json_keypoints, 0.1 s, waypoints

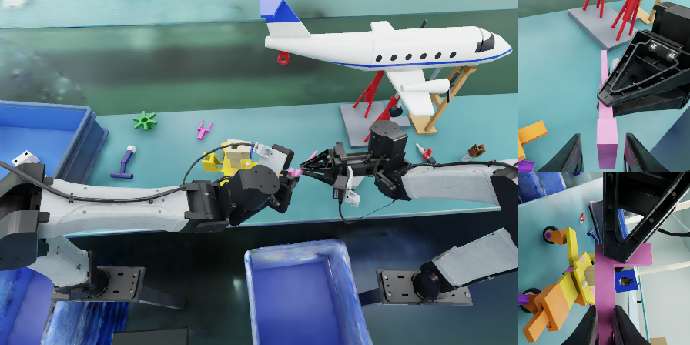R 242 -109 154, -3 99 -14, 27 14 95, 12. L 211 -67 169, 63 -63 -46, -58 -77 27, 29. Camera -85 -3 714, 49 1 -87, 1 -100 -1
{"right": {"points": [246.0, -227.4, 170.7, 237.8, -110.9, 139.0, 246.2, -106.4, 169.3]}, "left": {"points": [136.4, 8.9, 224.3, 197.4, -85.3, 175.5, 225.5, -47.9, 162.5]}}

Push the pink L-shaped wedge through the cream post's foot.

{"right": {"points": [246.7, -227.0, 170.7, 240.0, -109.6, 144.6, 245.4, -106.8, 163.7]}, "left": {"points": [138.5, 6.4, 223.8, 199.7, -89.0, 177.4, 227.9, -52.0, 163.9]}}
